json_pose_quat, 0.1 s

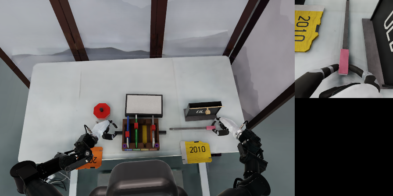R 427 -387 17, -4 69 -72, 100 8 2, 15, tips -29 133 182, -34 166 190, -34 130 137, -57 132 135, -75 133 133. L 396 123 61, 0 -78 -63, 100 0 0, 28, tips 48 128 182, 54 172 190, 48 129 136, 70 131 131, 89 132 128. Camera 1 -12 1275, 43 -2 -90, -1 -100 2
{"right": {"position": [0.427, -0.387, 0.017], "rotation": [0.267, -0.627, -0.683, -0.262], "gripper": 0.015, "thumb": [-0.029, 0.133, 0.182], "index": [-0.034, 0.166, 0.190], "middle": [-0.034, 0.130, 0.137], "ring": [-0.057, 0.132, 0.135], "little": [-0.075, 0.133, 0.133]}, "left": {"position": [0.396, 0.123, 0.061], "rotation": [0.305, 0.636, 0.640, -0.305], "gripper": 0.028, "thumb": [0.048, 0.128, 0.182], "index": [0.054, 0.172, 0.190], "middle": [0.048, 0.129, 0.136], "ring": [0.070, 0.131, 0.131], "little": [0.089, 0.132, 0.128]}}

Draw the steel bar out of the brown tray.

{"right": {"position": [0.428, -0.386, 0.013], "rotation": [0.266, -0.626, -0.684, -0.264], "gripper": 0.000}, "left": {"gripper": 0.034, "index": [0.054, 0.171, 0.190]}}
